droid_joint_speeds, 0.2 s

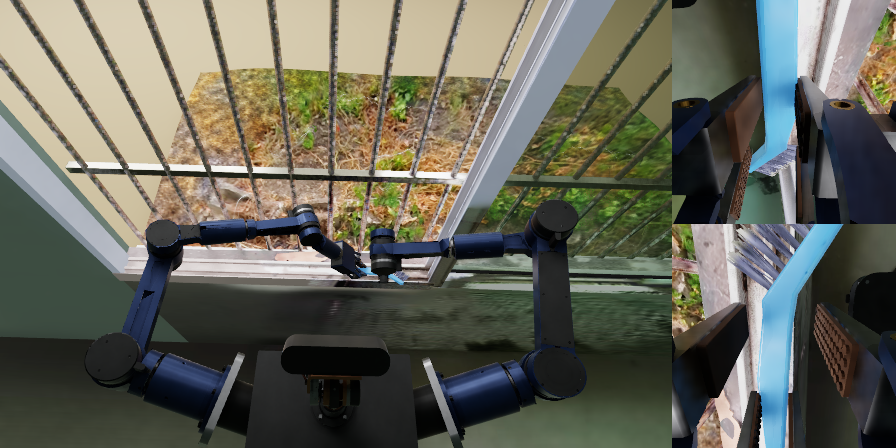R joints 9 64 -99 -92 -83 1, 411 -162 122, 19 -14 -97, -98 0 -19, 41. L joints -3 77 -71 81 -44 21, 418 -93 113, 15 -49 -86, 99 1 17, 21. Camera -148 7 1216, 56 -1 -83, 2 -100 2

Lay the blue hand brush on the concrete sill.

[0.35, -0.02, -0.02, 0.34, -0.09, 0.00, 0.44, 0.07, -0.13, -0.14, 0.06, 0.04, -0.01, 0.82]
